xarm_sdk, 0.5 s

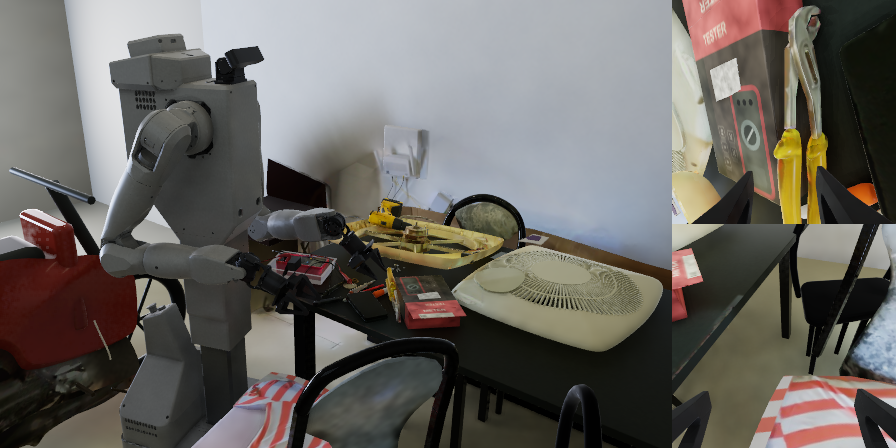R 438 -248 138, 92 -1 -39, -2 -100 -2, 89. L 554 50 120, 70 5 -71, -69 -18 -70, 38. Camera 978 -1608 907, -31 89 -34, 95 33 0
right.set_servo_cartesian([437.7, -247.8, 137.9, -176.7, -67.2, -4.1])
right.set_gripper_position(839)
left.set_servo_cartesian([553.8, 50.4, 120.3, -135.4, -5.2, -80.9])
left.set_gripper_position(354)

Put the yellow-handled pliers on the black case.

right.set_servo_cartesian([439.7, -247.0, 138.9, -176.7, -67.2, -4.1])
right.set_gripper_position(845)
left.set_servo_cartesian([536.9, 83.0, 101.7, -116.2, 0.4, -85.8])
left.set_gripper_position(363)
